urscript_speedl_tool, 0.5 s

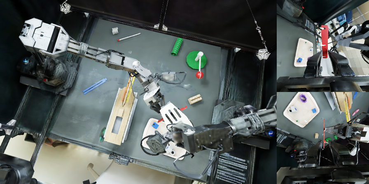R 130 637 76, 1 93 36, -57 -29 77, 21. L 103 692 88, 56 31 -77, -22 -84 -50, 20. Camera 936, 0 97 25, 100 0 0

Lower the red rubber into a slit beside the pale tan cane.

speedl(in_tool([-0.005, -0.005, 0.031, -0.06, -0.02, 0.03]), a=5) # right
rq_move(170) # right
speedl(in_tool([0.000, 0.000, 0.000, 0.00, 0.00, 0.00]), a=5) # left
rq_move(255) # left
